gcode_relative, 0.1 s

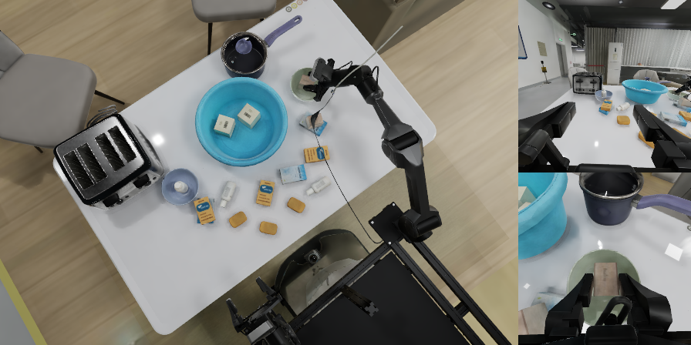R 613 -325 75, 55 35 -76, 54 -84 0, 37. L 184 282 203, 100 -4 1, -4 -100 -1, 88. Camera 299 137 1258, 13 -10 -99, -61 -80 0

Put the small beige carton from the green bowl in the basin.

T1 G91 G1 X-0.4 Y7.3 Z9.0 A-0.5 B0.3 C-0.5 S31.5
